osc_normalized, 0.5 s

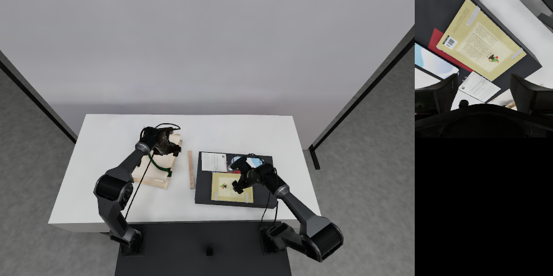R 213 -169 248, 21 14 -97, -60 80 -1, 73. L 366 166 219, 16 -11 -98, 11 99 -9, 65. Camera -120 10 1145, 53 -3 -85, -1 -100 3

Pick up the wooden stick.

[0.324, 0.406, -0.200, -0.072, 0.106, 0.211, -0.21, 0.636, -0.356, -0.315, -0.114, -0.082, 0.169, 0.00]
